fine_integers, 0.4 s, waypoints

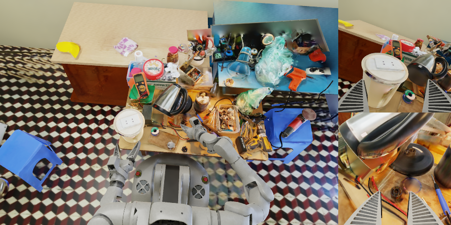R 571 -64 89, 61 36 -71, 51 -86 0, 55. L 356 252 242, 93 -2 -35, 10 -94 33, 119. Camera -15 20 1403, 45 2 -89, 8 -100 2
57139,-6424,8938,-26371,-7136,-10838,5465,35596,25197,24233,23869,3996,16409,11925

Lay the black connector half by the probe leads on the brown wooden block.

60476,-4858,4511,-26352,-7067,-10889,5451,35596,25197,24233,23869,3995,16409,11911
